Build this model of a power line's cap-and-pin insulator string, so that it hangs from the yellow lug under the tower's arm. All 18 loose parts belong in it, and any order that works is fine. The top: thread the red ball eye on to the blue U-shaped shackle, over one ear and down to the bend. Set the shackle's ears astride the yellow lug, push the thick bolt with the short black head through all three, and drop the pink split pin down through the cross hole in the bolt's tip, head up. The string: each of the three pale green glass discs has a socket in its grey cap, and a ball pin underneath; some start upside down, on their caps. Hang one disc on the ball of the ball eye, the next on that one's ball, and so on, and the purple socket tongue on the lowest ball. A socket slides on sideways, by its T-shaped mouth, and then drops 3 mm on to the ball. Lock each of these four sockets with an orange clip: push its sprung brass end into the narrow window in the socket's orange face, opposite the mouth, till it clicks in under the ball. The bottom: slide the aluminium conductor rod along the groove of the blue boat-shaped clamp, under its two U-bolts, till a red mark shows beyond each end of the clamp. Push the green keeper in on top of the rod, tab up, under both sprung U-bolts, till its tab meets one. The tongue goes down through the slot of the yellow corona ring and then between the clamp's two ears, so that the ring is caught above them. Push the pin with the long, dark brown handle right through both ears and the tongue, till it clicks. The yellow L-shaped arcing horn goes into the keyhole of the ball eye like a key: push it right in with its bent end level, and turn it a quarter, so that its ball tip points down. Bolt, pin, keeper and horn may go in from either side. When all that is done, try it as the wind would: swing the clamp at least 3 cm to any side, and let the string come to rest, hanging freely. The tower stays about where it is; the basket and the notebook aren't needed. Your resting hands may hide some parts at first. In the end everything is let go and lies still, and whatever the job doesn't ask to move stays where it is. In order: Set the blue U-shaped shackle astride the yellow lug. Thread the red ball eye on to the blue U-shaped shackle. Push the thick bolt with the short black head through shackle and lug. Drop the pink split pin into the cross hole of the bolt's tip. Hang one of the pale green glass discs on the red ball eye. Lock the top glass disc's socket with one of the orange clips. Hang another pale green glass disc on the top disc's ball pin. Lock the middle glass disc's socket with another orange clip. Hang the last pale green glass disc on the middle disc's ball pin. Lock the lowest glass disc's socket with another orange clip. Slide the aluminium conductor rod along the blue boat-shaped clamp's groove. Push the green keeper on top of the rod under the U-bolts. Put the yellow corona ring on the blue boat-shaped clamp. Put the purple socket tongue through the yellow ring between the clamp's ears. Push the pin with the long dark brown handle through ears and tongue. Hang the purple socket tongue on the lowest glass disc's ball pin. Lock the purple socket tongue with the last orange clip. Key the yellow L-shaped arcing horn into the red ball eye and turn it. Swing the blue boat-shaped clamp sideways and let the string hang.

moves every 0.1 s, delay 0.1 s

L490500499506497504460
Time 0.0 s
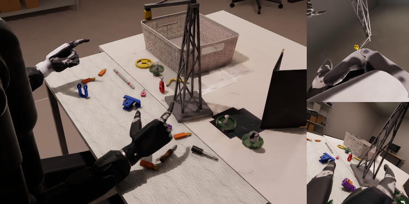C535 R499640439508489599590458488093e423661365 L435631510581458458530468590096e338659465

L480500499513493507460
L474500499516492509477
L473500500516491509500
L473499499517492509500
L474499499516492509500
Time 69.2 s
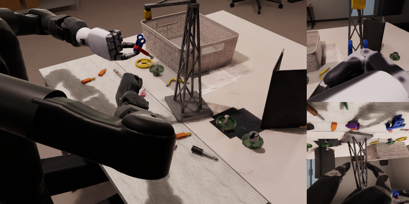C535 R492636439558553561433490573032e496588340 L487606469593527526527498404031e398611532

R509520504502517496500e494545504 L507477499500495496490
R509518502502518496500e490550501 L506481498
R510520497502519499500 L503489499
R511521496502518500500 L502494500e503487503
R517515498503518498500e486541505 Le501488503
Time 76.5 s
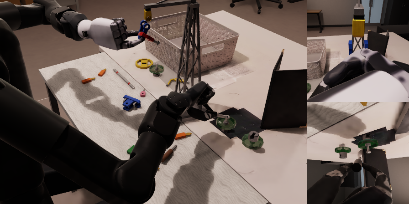C535 R540646444576564514491490599016e489623355 L490599468593524529531497405031e403602533

R508446501511490505490
R508442501512492506490
R508446501513495508490
R509448501514499510490e510469494
R510457500513503512490e509470496
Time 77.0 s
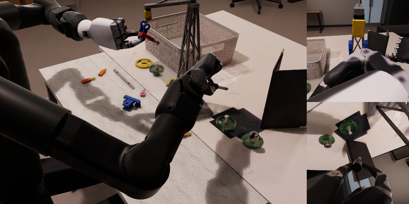C535 R541623447560570539482465592016e495609351 L490599468593524529531497405031e403602533

R514462499511505511490
R514471500509506513490
R511479500508506515490
R508485501508506516490e504486504
R506489503507505517490e504486504
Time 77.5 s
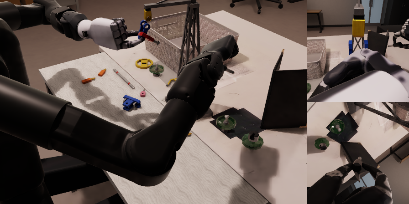C535 R545610447544577546503447585016e498601352 L490599468593524529531497405031e403602533

R506491501505504516490
R505489501506504516490
R501493503506503517490
R498496504506502518490
R495496504505500518490e502494505
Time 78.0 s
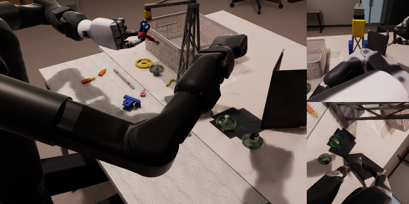C535 R546608448522583552525444579016e499599354 L490599468593524529531497405031e403602533

R493496505505499518490e502494504
R493495504505498517490
R491495504506497517490
R488495504506496517490
R486496505506495517490
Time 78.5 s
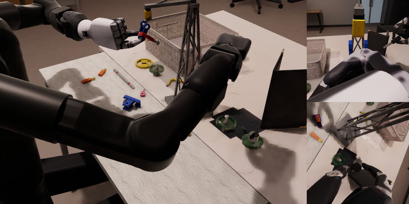C535 R541605449493579561540446574016e499598357 L490599468593524529531497405031e403602533

R485495504506493517490
R483495504507492517490
R483494503507491516490
R482495502508491515490
R482494502509491515490
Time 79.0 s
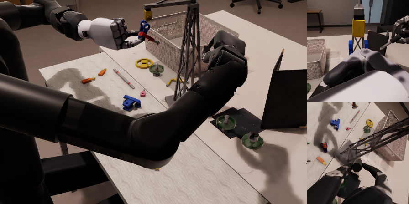C535 R533601451463564567544449574016e499601359 L490599468593524529531497405031e403602533

R481493501509491514490
R481491500511491512490
R480489499513492511490e493523508
R483489498515496508490e490531505
R483489500518499507490
